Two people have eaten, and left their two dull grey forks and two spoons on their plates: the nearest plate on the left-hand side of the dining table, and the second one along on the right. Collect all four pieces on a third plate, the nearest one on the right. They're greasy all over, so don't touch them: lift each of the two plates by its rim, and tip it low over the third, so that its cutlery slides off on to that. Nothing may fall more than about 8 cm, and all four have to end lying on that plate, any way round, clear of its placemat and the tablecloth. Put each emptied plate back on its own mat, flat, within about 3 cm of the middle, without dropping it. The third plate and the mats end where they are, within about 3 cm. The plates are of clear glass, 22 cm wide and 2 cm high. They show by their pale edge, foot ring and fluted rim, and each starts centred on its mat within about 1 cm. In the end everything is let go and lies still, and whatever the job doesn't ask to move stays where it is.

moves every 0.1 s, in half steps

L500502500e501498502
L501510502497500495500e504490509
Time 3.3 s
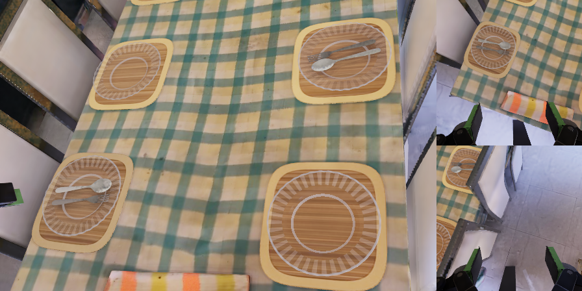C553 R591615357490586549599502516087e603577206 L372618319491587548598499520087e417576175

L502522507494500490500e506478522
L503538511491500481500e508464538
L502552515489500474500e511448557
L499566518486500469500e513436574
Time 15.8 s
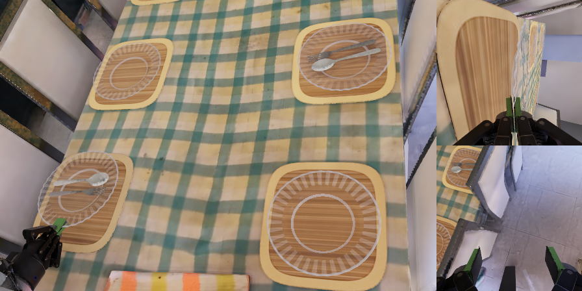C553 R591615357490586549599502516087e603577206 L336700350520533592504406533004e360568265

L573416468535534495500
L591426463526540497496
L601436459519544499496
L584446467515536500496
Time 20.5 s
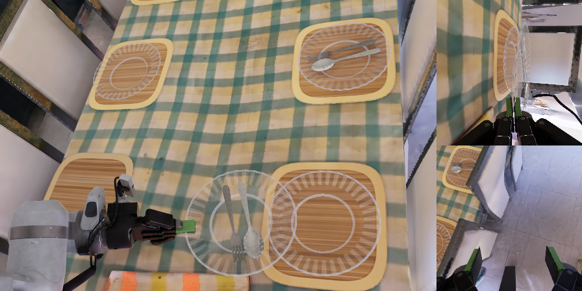C553 R591615357490586549599502516087e603577206 L425691332594533507533405503004e377564275

L504484485
L504484487
L504484487
L504484487
L504484487
L503486488
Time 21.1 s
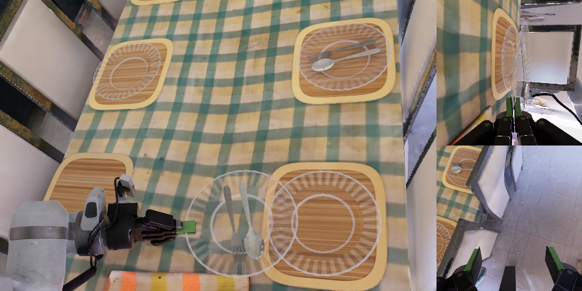C553 R591615357490586549599502516087e603577206 L426690332595532506532405503004e378563274

L500492492
L499496496
hold
hold
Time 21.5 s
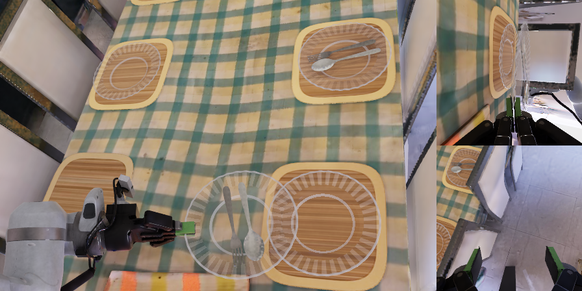C553 R591615357490586549599502516087e603577206 L426689331595532506532405502004e379562273

hold
hold
hold
L498512501501500504496
L499522502500502508496
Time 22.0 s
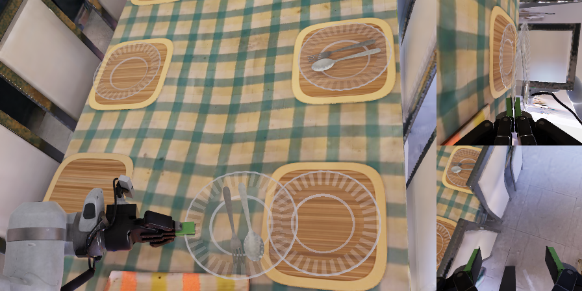C553 R591615357490586549599502516087e603577206 L426689331595532506532405502004e379562273

L499532504501502513496
L499538504501502517496
L499538504503500518496
L499534502504500516496
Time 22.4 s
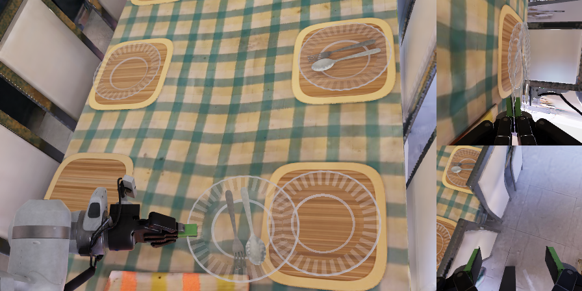C553 R591615357490586549599502516087e603577206 L426693331592538505538408502004e380562274

L501522502503500513496
L501514502503498513496
L503502505503498513496
L505494504502498515496
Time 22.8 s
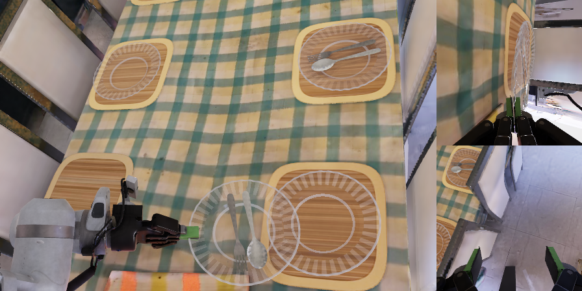C553 R591615357490586549599502516087e603577206 L426695330590543504543410501004e382562273

L507488504501498517496
L509484505501496519496
L509482505501496519496
L509480507499496518496
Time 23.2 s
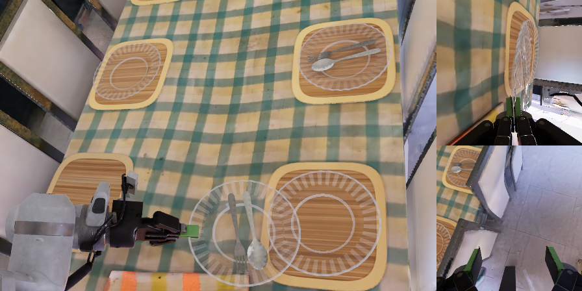C553 R591615357490586549599502516087e603577206 L426693330587549503549413500004e386558269

L510480507500494516496
L510480509500494516496
L510480507501494517496
L510480509501494517496
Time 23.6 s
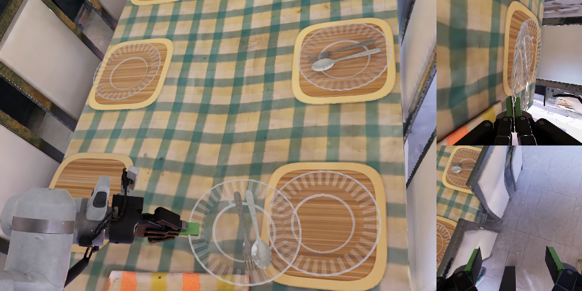C553 R591615357490586549599502516087e603577206 L428690330584555503555416501004e391555264

L510480509501494519496
L509480511501494519496
L509478511501494519496
L509478511501494517496
